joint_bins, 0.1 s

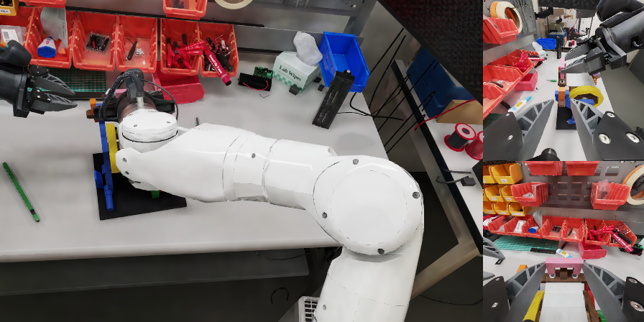R joints 43 -81 -35 -97 154 -4 -43, 588 104 228, 84 25 -48, 29 -96 0, 55. L joints -31 -45 54 -48 -97 -2 -80, 565 220 225, 23 -83 -50, -96 -28 3, 26. Camera -15 -8 858, 60 -15 -79, 0 -98 18

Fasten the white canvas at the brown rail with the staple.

127 128 128 128 128 127 128 44 128 128 128 128 128 128 128 78
